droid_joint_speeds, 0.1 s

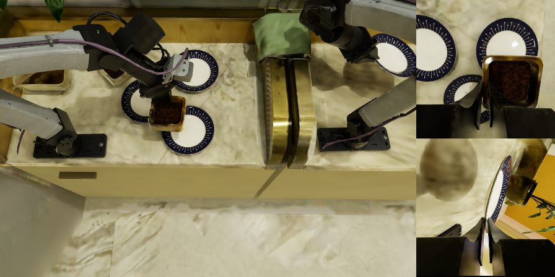R joints 30 84 54 -77 51 20, 190 -434 141, 23 -76 -61, 19 -58 79, 6. L joints -61 76 50 -33 23 28, 103 114 106, -10 -61 -79, -99 10 5, 10. Camera -287 16 830, 35 -1 -94, -2 -100 0

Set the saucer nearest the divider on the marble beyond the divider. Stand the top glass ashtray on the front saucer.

[-0.53, 0.07, -0.31, 0.43, 0.13, -0.06, 1.00, -0.37, 0.27, 0.17, 0.12, -0.02, 0.02, 1.00]
